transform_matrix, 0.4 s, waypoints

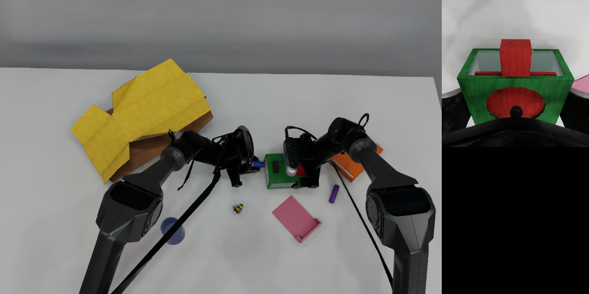R 440 -156 27, -4 37 -93, -100 -9 0, 83. L 451 -47 31, 7 -76 -64, 99 10 -1, 24. Camera 37 43 1065, 41 0 -91, 2 -100 1
right matrix: 0.082 -0.996 -0.038 0.440 -0.924 -0.091 0.371 -0.156 -0.373 0.004 -0.928 0.027; gripper: 0.083
left matrix: -0.069 0.995 0.074 0.451 0.640 0.101 -0.762 -0.047 -0.765 -0.006 -0.644 0.031; gripper: 0.024

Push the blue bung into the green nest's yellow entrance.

right matrix: 0.082 -0.996 -0.036 0.440 -0.924 -0.090 0.371 -0.156 -0.372 0.003 -0.928 0.027; gripper: 0.042
left matrix: -0.070 0.995 0.075 0.452 0.640 0.102 -0.761 -0.049 -0.765 -0.006 -0.644 0.031; gripper: 0.000
